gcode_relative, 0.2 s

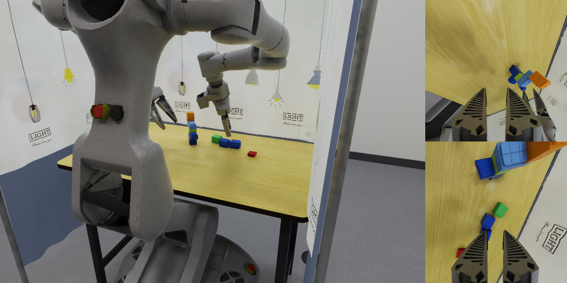R 585 -40 75, 36 -12 -93, 90 31 30, 44. L 449 186 124, -2 -61 -79, 92 -33 23, 58. Camera -604 -440 529, 86 35 -38, 37 -93 0

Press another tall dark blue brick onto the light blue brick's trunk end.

T1 G91 G1 X-8.8 Y-2.0 Z2.8 A6.3 B7.0 C-8.1 S44.7
T2 G91 G1 X0.0 Y0.0 Z0.0 A0.0 B0.0 C0.0 S59.8
